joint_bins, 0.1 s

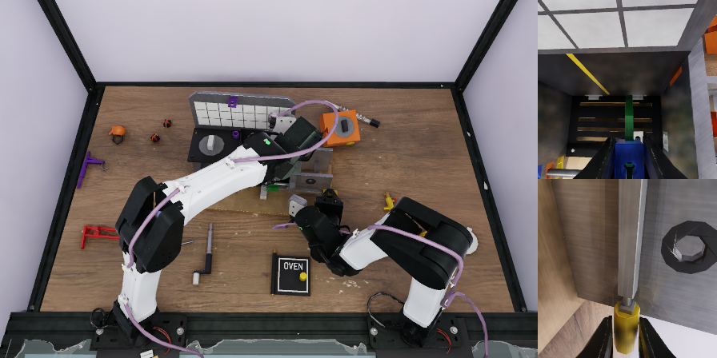R joints 49 103 28 40 56 -62, 323 -136 61, 93 -19 -32, 32 -2 95, 15. L joints -49 113 97 -45 -29 -37, 376 -1 164, 64 0 -77, -6 -100 -5, 17. Camera -178 25 979, 51 -1 -86, 0 -100 1

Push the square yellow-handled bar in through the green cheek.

125 126 123 135 124 125 29 129 124 124 132 131 128 0
